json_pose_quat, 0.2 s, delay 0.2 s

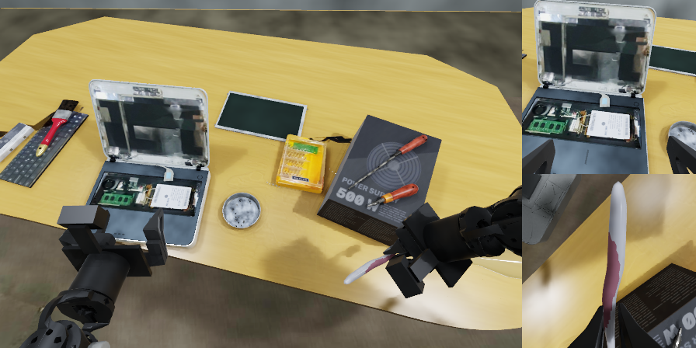R 384 -122 153, 3 32 -95, 84 51 20, 12. L 439 314 191, 92 -2 -39, 0 -100 4, 89. Camera 274 111 627, 49 -2 -87, -1 -100 2
{"right": {"position": [0.384, -0.122, 0.153], "rotation": [0.062, -0.473, -0.866, -0.150], "gripper": 0.012}, "left": {"position": [0.439, 0.314, 0.191], "rotation": [0.016, 0.834, 0.008, 0.552], "gripper": 0.089}}

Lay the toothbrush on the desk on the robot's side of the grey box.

{"right": {"position": [0.367, -0.167, 0.131], "rotation": [0.056, -0.529, -0.834, -0.148], "gripper": 0.000}}
